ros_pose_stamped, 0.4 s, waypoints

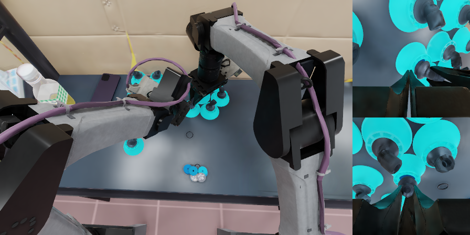R 399 -25 54, -2 0 -100, -82 -57 2, 16. L 371 9 38, 62 -11 -78, 63 -53 57, 0. Camera 71 8 578, 45 4 -89, 4 -100 -2
right_pose: {position: {x: 0.3988, y: -0.0247, z: 0.0542}, orientation: {x: 0.886, y: -0.463, z: -0.010, w: 0.006}}
right_gripper: {position: 0.0159}
left_pose: {position: {x: 0.3712, y: 0.0091, z: 0.0376}, orientation: {x: 0.834, y: 0.440, z: 0.262, w: 0.204}}
left_gripper: {position: 0.0000}

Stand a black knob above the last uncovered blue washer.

right_pose: {position: {x: 0.4011, y: -0.0244, z: 0.0562}, orientation: {x: 0.886, y: -0.463, z: -0.003, w: 0.001}}
right_gripper: {position: 0.0092}
left_pose: {position: {x: 0.3702, y: 0.0098, z: 0.0357}, orientation: {x: 0.835, y: 0.440, z: 0.260, w: 0.202}}
